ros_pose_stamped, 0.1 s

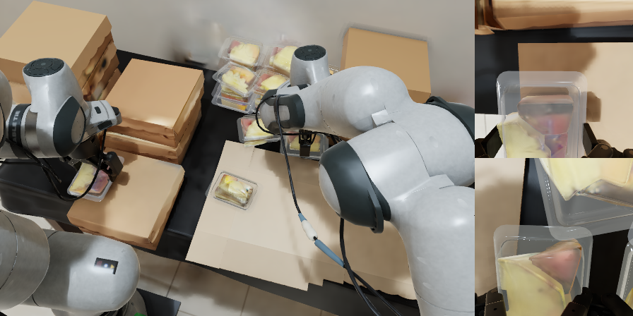R 590 0 16, 1 -10 -99, 98 19 -1, 64. L 283 475 112, -4 0 -100, 2 -100 0, 89. Camera -98 -5 954, 53 16 -83, 29 -96 0
right_pose: {position: {x: 0.5900, y: 0.0005, z: 0.0162}, orientation: {x: 0.637, y: 0.769, z: -0.035, w: 0.036}}
right_gripper: {position: 0.0642}
left_pose: {position: {x: 0.2831, y: 0.4752, z: 0.1121}, orientation: {x: -1.000, y: -0.009, z: 0.021, w: 0.001}}
left_gripper: {position: 0.0889}

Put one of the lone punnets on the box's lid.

right_pose: {position: {x: 0.5703, y: 0.0004, z: 0.0641}, orientation: {x: 0.637, y: 0.769, z: -0.034, w: 0.037}}
right_gripper: {position: 0.0233}
left_pose: {position: {x: 0.2840, y: 0.4756, z: 0.1569}, orientation: {x: -1.000, y: -0.009, z: 0.021, w: 0.001}}
left_gripper: {position: 0.0891}
